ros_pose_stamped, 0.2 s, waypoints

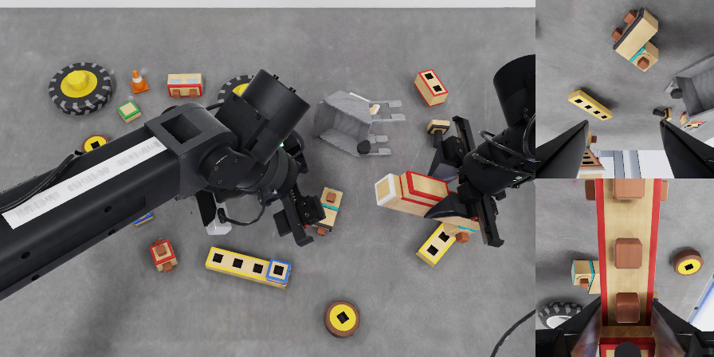R 294 -213 163, 1 43 -90, -100 -1 -1, 31. L 304 -54 178, 25 -52 -82, 95 30 10, 56. Camera -3 2 716, 51 0 -86, 1 -100 1
right_pose: {position: {x: 0.2937, y: -0.2132, z: 0.1627}, orientation: {x: -0.694, y: 0.686, z: 0.151, w: 0.158}}
right_gripper: {position: 0.0312}
left_pose: {position: {x: 0.3036, y: -0.0543, z: 0.1784}, orientation: {x: 0.575, y: 0.761, z: -0.139, w: 0.267}}
left_gripper: {position: 0.0563}

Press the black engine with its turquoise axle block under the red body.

right_pose: {position: {x: 0.2902, y: -0.2478, z: 0.1706}, orientation: {x: -0.667, y: 0.712, z: 0.142, w: 0.166}}
right_gripper: {position: 0.0000}
left_pose: {position: {x: 0.3147, y: -0.0625, z: 0.1586}, orientation: {x: 0.588, y: 0.770, z: -0.088, w: 0.230}}
left_gripper: {position: 0.0572}
